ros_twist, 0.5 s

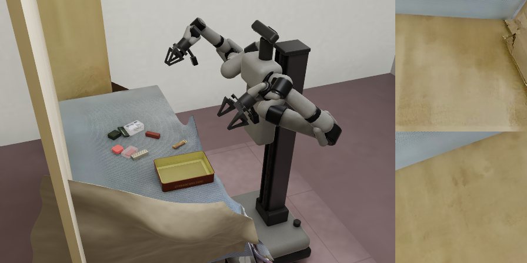R 339 -295 360, 76 13 -63, 11 94 32, 89. L 279 261 358, 79 0 -62, -3 100 -4, 89. Camera 829 1504 1233, -28 -78 -56, -94 33 0

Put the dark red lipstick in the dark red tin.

right_twist: {linear: {x: 0.114, y: -0.047, z: -0.040}, angular: {x: 0.42, y: 0.19, z: -0.18}}
right_gripper: {position: 0.089}
left_twist: {linear: {x: 0.000, y: 0.000, z: 0.000}, angular: {x: 0.00, y: 0.00, z: 0.00}}
left_gripper: {position: 0.089}
